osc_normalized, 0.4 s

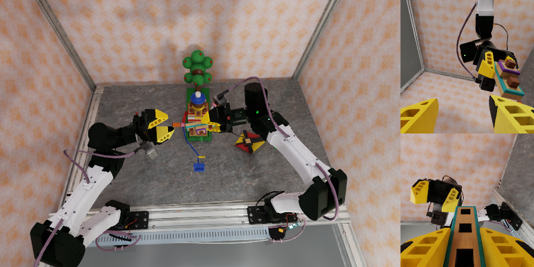R 236 -34 346, -8 99 -14, 15 -12 -98, 31. L 202 84 401, 15 -97 19, -11 -21 -97, 53. Camera -175 4 956, 52 -3 -85, -5 -100 0

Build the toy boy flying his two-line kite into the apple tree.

[-0.002, 0.000, -0.003, -0.003, 0.005, 0.003, 1.00, 0.172, -0.069, -0.227, 0.096, -0.171, -0.155, -0.15]
